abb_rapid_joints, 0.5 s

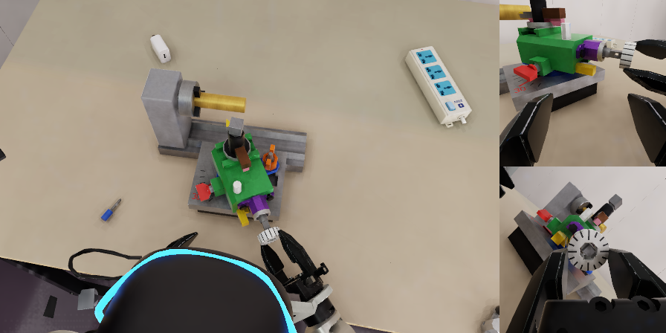R joints 2 -26 24 3 -34 -44 -9, 237 -21 94, 64 74 22, 41 -56 72, 35. L joints 28 31 -27 -28 -10 -20 0, 195 73 82, 89 -45 -1, -45 -89 1, 69. Camera 46 -38 710, 44 13 -89, 28 -96 0
T_ROB_R: MoveAbsJ [1.9,-26.5,23.6,3.4,-33.7,-44.0,-9.4], vmax, fine, tool0;
T_ROB_R: g_MoveTo 35.3;
T_ROB_L: MoveAbsJ [28.4,30.7,-27.1,-27.8,-10.0,-20.3,-0.2], vmax, fine, tool0;
T_ROB_L: g_MoveTo 69.2;

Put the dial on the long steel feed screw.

T_ROB_R: MoveAbsJ [-2.0,-24.0,24.6,5.8,-33.3,-42.0,-8.3], vmax, fine, tool0;
T_ROB_R: g_MoveTo 0.0;
T_ROB_L: g_MoveTo 69.8;
